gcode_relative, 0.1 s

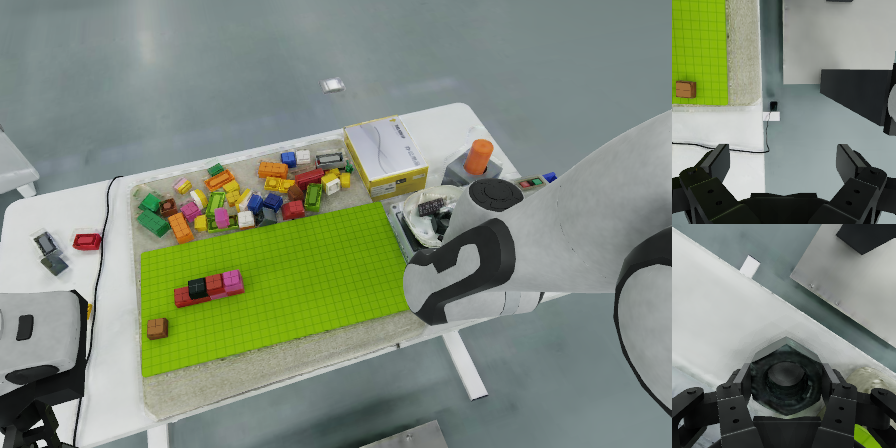R 433 -304 38, 0 -2 -100, -57 82 -2, 52. L 325 254 303, -3 -1 -100, -100 -2 3, 85. Camera 150 0 809, 54 -15 -82, -27 -96 0

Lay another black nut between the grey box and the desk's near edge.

T1 G91 G1 X0.0 Y0.0 Z0.0 A0.0 B0.0 C0.0 S11.7
